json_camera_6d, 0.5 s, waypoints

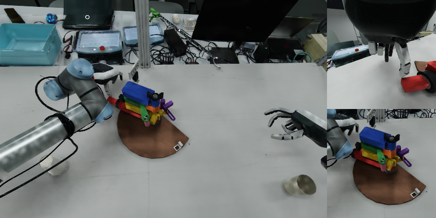R 428 65 705, -98 -2 18, 13 -71 70, 99, tips -27 82 201, -24 195 199, -52 159 185, -19 106 114, -62 116 85. L -265 -124 976, 48 58 66, -31 82 -49, 105, tips -64 -76 185, -59 -196 189, -84 -159 173, -37 -102 119, -80 -117 77. Camera 844, 5 -50 -86
{"right": {"position": [0.428, 0.065, 0.705], "rotation": [-0.113, -0.708, -0.697, 0.135, -0.706, 0.695], "gripper": 0.099, "thumb": [-0.027, 0.082, 0.201], "index": [-0.024, 0.195, 0.199], "middle": [-0.052, 0.159, 0.185], "ring": [-0.019, 0.106, 0.114], "little": [-0.062, 0.116, 0.085]}, "left": {"position": [-0.265, -0.124, 0.976], "rotation": [0.819, -0.033, -0.573, -0.308, 0.817, -0.487], "gripper": 0.105, "thumb": [-0.064, -0.076, 0.185], "index": [-0.059, -0.196, 0.189], "middle": [-0.084, -0.159, 0.173], "ring": [-0.037, -0.102, 0.119], "little": [-0.080, -0.117, 0.077]}}

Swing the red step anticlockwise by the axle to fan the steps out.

{"right": {"position": [0.428, 0.065, 0.705], "rotation": [-0.112, -0.709, -0.696, 0.134, -0.705, 0.696], "gripper": 0.105, "thumb": [-0.027, 0.083, 0.201], "index": [-0.024, 0.194, 0.199], "middle": [-0.052, 0.159, 0.185], "ring": [-0.018, 0.106, 0.114], "little": [-0.062, 0.116, 0.085]}, "left": {"position": [-0.281, -0.098, 0.962], "rotation": [0.820, -0.035, -0.571, -0.306, 0.816, -0.490], "gripper": 0.105, "thumb": [-0.065, -0.077, 0.185], "index": [-0.059, -0.197, 0.189], "middle": [-0.084, -0.159, 0.173], "ring": [-0.037, -0.102, 0.119], "little": [-0.079, -0.117, 0.077]}}
